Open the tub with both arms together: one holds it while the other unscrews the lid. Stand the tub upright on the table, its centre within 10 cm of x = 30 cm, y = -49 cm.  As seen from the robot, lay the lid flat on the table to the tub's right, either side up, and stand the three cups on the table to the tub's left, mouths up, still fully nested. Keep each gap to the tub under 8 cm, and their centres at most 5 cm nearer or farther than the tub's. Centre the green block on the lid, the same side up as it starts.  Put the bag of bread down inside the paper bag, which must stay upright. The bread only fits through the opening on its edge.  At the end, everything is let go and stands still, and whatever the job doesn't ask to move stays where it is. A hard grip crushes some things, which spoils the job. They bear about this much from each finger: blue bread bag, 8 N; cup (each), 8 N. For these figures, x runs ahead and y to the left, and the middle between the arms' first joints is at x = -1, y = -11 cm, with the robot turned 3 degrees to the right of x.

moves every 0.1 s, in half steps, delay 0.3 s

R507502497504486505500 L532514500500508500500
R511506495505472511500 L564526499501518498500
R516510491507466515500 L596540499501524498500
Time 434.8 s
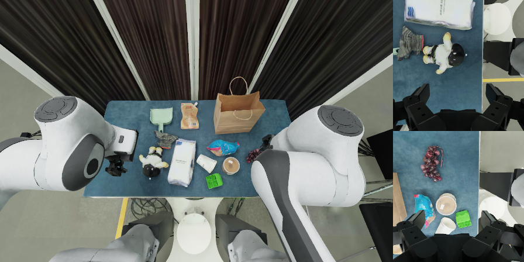C568 R560646279499600499495499400085e556559161 L435647283498600495494495400085e430559169

R515510493509464516500 L599542498501524498500
R515508493511460515500 L605546500500526497500
R517510493513456516500 L613548498500528497500
R518510491516456516500 L616550501501528498500
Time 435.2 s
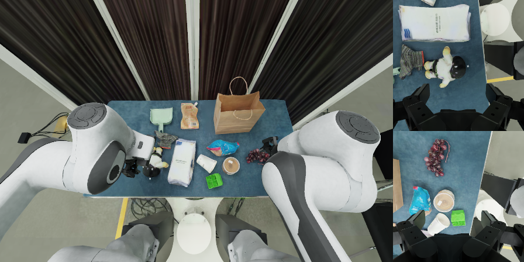C568 R563647278491600502516503401085e559561159 L449653283498600496480496402085e429558172

R520512492517456517500 L616548501501530498500
R520510489519456515500 L616546501500530497500
R520510492521456515500 L616548501500528497500
R520510492522456513500 L616548501501528498500
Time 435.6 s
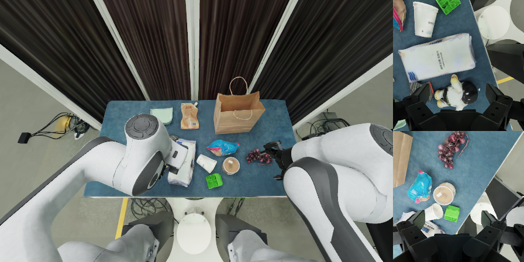C568 R566649276478597507546517413085e566563155 L473663282498600497459497409085e430554183

R518512491522456513500 L615548500500528500500
R518512491524458512500 L614546501500530500500
R519510494525458513500 L614546504501530498500
R520508492528458512500 L615548502501530498500
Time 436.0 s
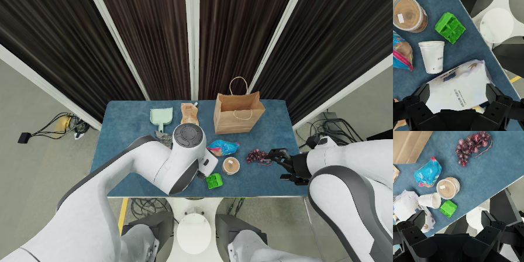C568 R571651274464593512569535437085e573568150 L498673281499600498439498421085e437552199

R521510490528460512500 L615550500500528500500
R521508490529462511500 L610546503502526501500
R521508490532462510500 L603542503502526501500
R520508492533462508500 L587536502502522501500
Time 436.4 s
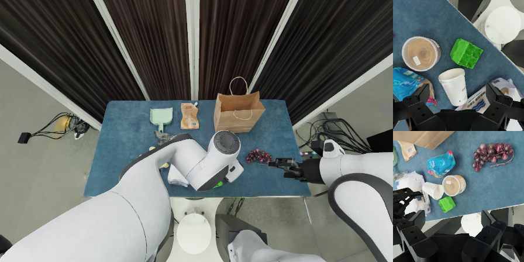C568 R574653272452586517580551470085e581573147 L523683281500600499422499437085e448554217

R520510492533462508500 L579532502500518500500
R521510490533464508500 L542518503500510500500
R521510490535466510500 L509504504
R520508492533470508500 L491496503
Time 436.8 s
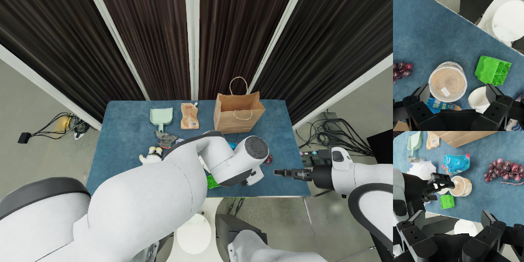C568 R579655270441577521580559507085e589581142 L543691280500600500412500452085e458561231

R517508493530474506500 L494498501
R516506494529478503500
R516506494528478505500
R509504494515488503500
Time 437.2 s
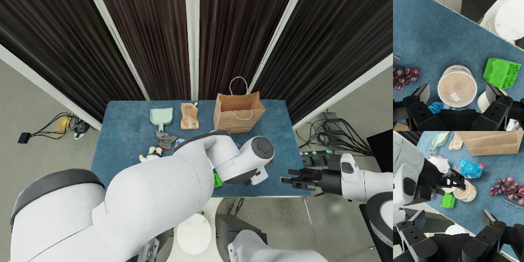C568 R582657269431568525571558541085e596591139 L547692281500600500411500455085e461563234

R506502499
hold
hold
hold
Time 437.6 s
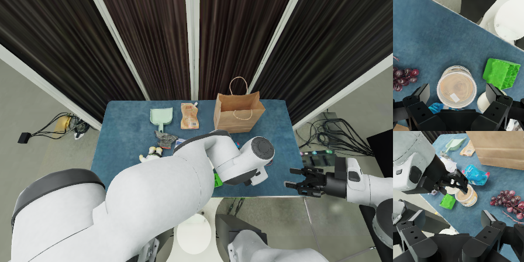C568 R585658268426562526563552557085e600598137 L546693281500600500411500455085e461563234

hold
L500522500
L502546501
L502562504
L504552505
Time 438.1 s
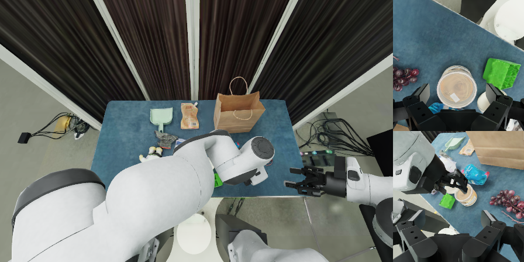C568 R585658268426562526564552557085e600598137 L546693281500600499411499455085e461564235

L501530506
L498516510
L494514515
L493516517
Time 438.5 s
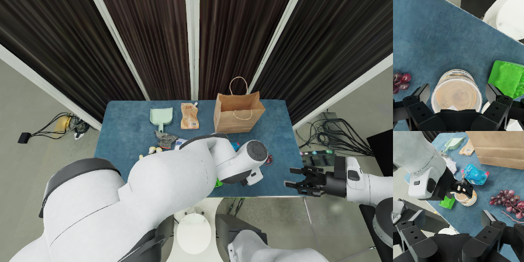C568 R585658268426562526564552557085e600597137 L546704281500600499411499455085e465568240

L498510510
L497504508
L496498512
L492498514
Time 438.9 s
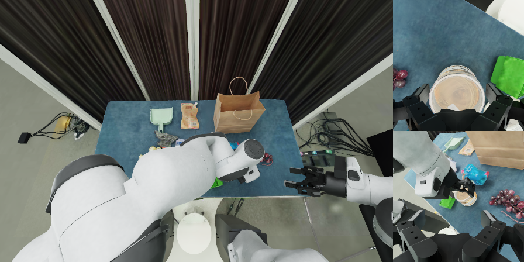C568 R585658268426562526564552557085e600597137 L545707284499600499411499455085e466570242

L492500514
L496500509
L499500504
hold
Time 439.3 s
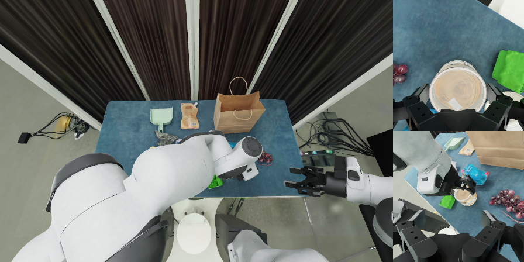C568 R585658268426562526564552557085e600597137 L544707287500600500411500455085e465570243

hold
hold
R503516500506496502500 L500500500500500500460
R508534499513492502500 L498500499500500500460
R517560497520488502500 L500500500500500500460
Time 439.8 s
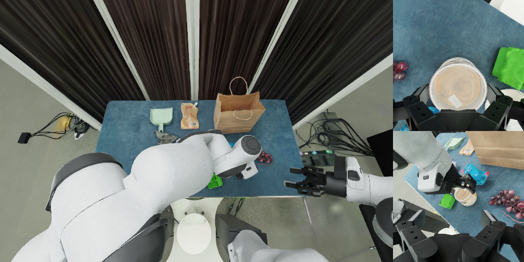C568 R585658268426562526564552557085e600598137 L544707288500600500411499455085e465570243

R519568497525484503500 L500500500500500500460
R524586497531480505500 L513494499500500500460
R528596498535478505500 L527486499500500500460
R528604498540478506500 L537462499
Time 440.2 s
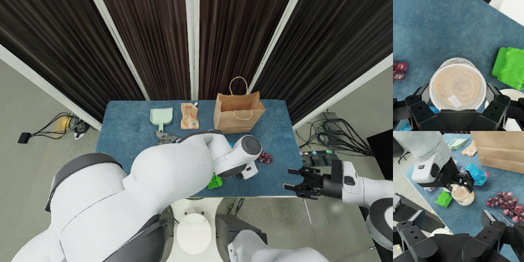C568 R587666267424558527559545567085e603602137 L544707287500600500411499455081e465570243

R529602496541480504500 L536440498
R529600493538482505500 L558448477
R526598494537482504500 L584470456
R516588499529486503500 L608496439
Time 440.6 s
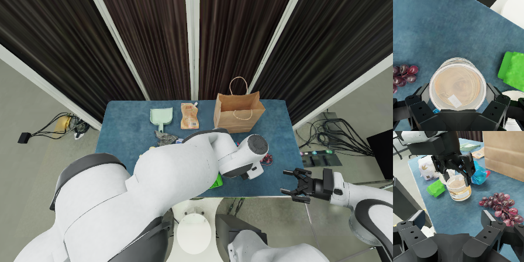C568 R593686266417548530545525586085e611617138 L549703287500600500411500455081e467571243

R508580503520490502500 L608500446
R497558505512496501500e513528516 L593498460
R489544505e512508514 L587500463
R491520503 L551522479
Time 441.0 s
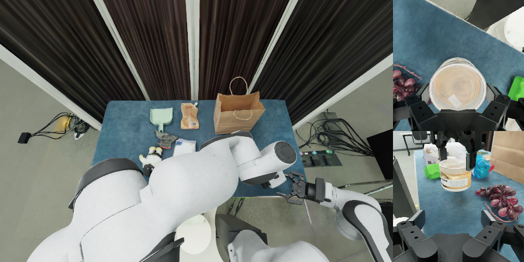C568 R597706265413538531535504594085e616634140 L567698277500600499411500455081e473573240

R496504502 L521540495
L497538508
L501526506
L503510500
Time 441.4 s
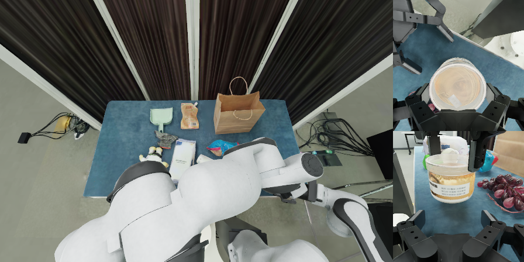C568 R596714266412537531534501594085e618638143 L582701270499600499411499455081e482581241

L502506501
hold
hold
hold
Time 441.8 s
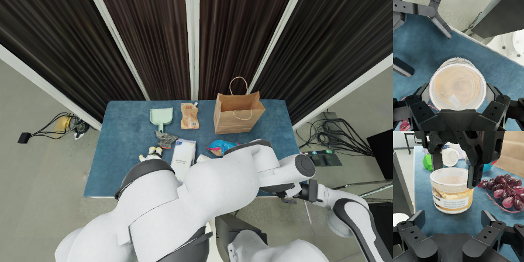C568 R596714266413537531534501594085e618638143 L581707270499600499411499455081e484584242

hold
hold
hold
hold
hold
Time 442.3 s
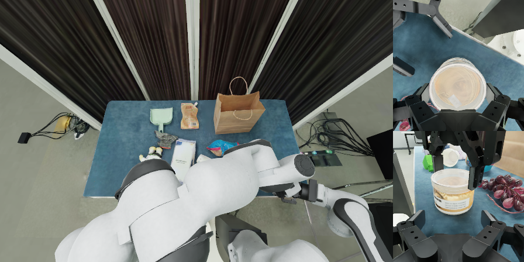C568 R596714266412537531534501594085e618638143 L582707271499600499411499455081e484584242

hold
R487506505
R474510509
R465512515
R468510514
R472506512
R470504511
R470502511
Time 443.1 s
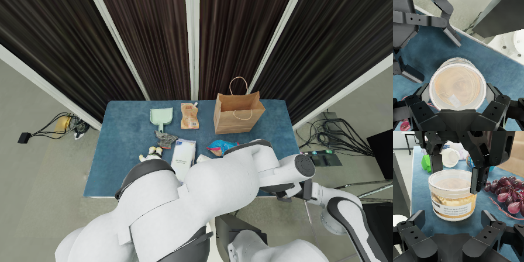C568 R591715268412536531534501594085e618639143 L582707271499600500411499455081e484584242

R470502511e509490509
R473504511e511488512
R472504509
R484502506
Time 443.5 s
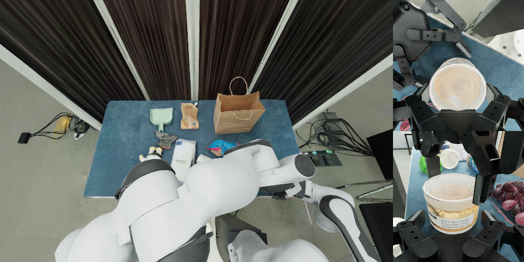C568 R585715270412536531534501594085e619640144 L582707271499600500411499455081e484584242

R494502501
R504502498
hold
hold
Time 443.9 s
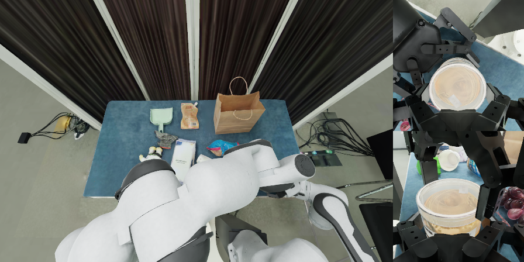C568 R580715272412537531534501594085e620639146 L582707271499600500411499455081e484584242

hold
hold
R500500500500500500460
R500500500500500500460
R500500500500500500460
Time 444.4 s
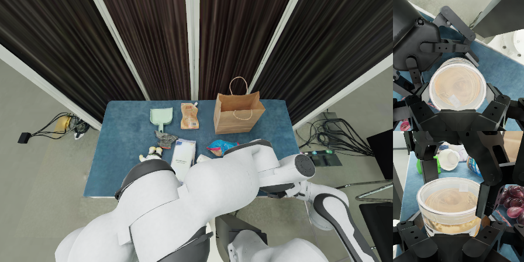C568 R580716271412537531534501594085e620639145 L582707271499600500411499455081e484584242

R500500500500500500460
R500500500500500500460 L501500498500470500490
L501500498500440500490
L501500498500434500490
